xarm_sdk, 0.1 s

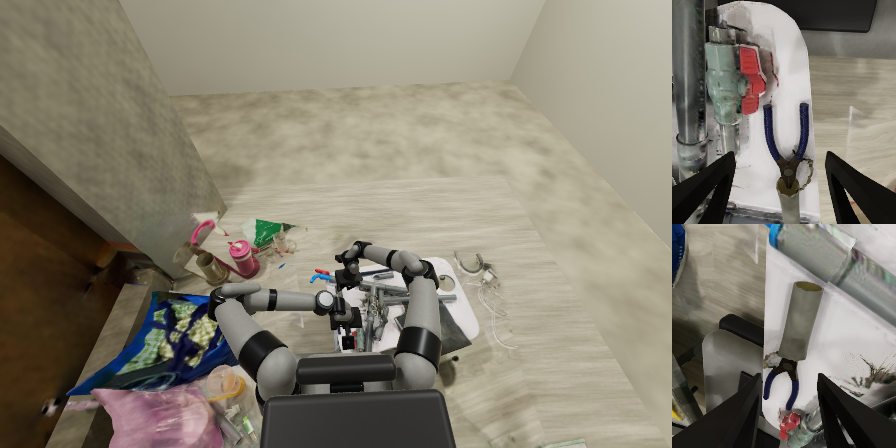R 391 -13 90, -19 29 -94, 27 -90 -33, 41. L 241 -15 92, 0 0 -100, -3 100 0, 66. Camera -97 3 1147, 62 0 -79, -4 -100 -3
right.set_servo_cartesian([391.2, -13.3, 90.2, -160.5, 5.5, 18.4])
right.set_gripper_position(387)
left.set_servo_cartesian([241.2, -15.0, 92.3, -179.9, 0.1, -178.0])
left.set_gripper_position(621)

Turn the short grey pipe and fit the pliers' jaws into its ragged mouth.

right.set_servo_cartesian([392.8, -9.7, 92.7, -160.2, 5.2, 18.2])
right.set_gripper_position(395)
left.set_servo_cartesian([242.1, -12.5, 91.3, -180.3, 0.1, -177.4])
left.set_gripper_position(625)
